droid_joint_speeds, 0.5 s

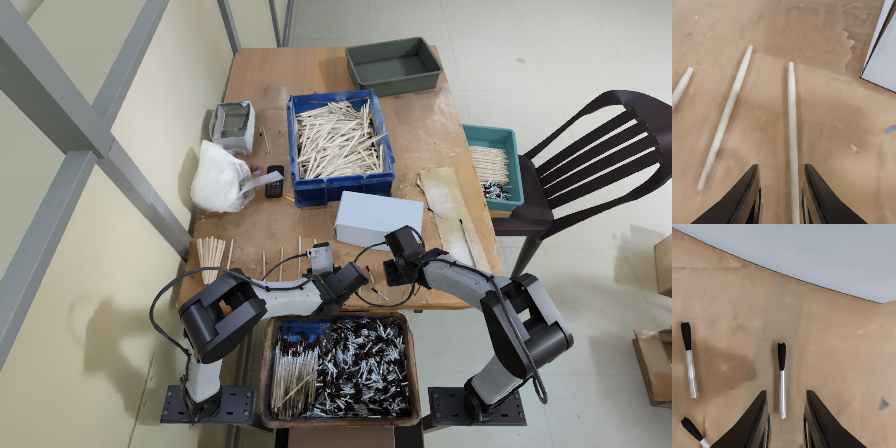R joints 29 96 52 -22 7 15, 327 -153 42, 40 8 -91, 21 -98 1, 22. L joints -54 112 60 -14 -47 -56, 333 62 45, 75 20 -63, 24 -97 -2, 25. Camera -98 -2 952, 54 2 -84, 1 -100 -2

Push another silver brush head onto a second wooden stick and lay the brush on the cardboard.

[0.00, 0.00, 0.00, 0.00, 0.00, 0.00, 0.76, 0.00, 0.00, 0.00, 0.00, 0.00, 0.00, 0.74]
